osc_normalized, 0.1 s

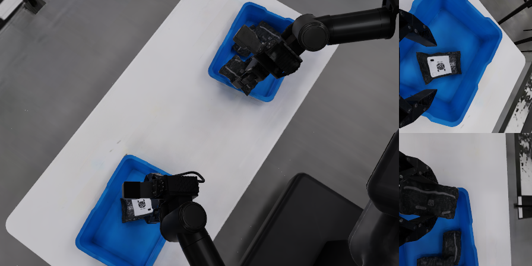R 494 -249 120, 43 3 -90, -1 -100 -4, 68. L 513 247 80, 36 29 -89, 61 -79 -1, 91. Camera 294 275 1298, 16 -23 -96, -83 -56 0

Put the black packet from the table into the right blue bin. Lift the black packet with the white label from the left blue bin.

[-0.008, -0.090, -0.020, 0.002, 0.000, 0.037, 0.48, 0.001, 0.008, -0.032, -0.007, 0.002, 0.030, -0.76]
